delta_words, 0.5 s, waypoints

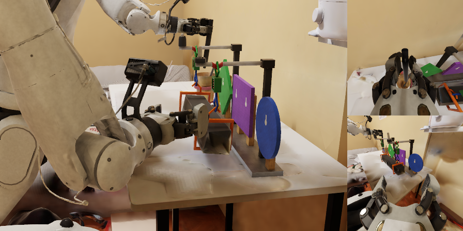R 20 230 775, 55 -7 83, 83 -2 -55, 100. L 123 139 1484, 99 11 6, 5 9 -99, 17. Camera 445, 0 29 96, 100 0 0

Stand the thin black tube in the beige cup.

R right 0 tipaway 0 close 1 L left 16 down 10 away 4 tipaway 1 ccw 3 tipright 2 close 17
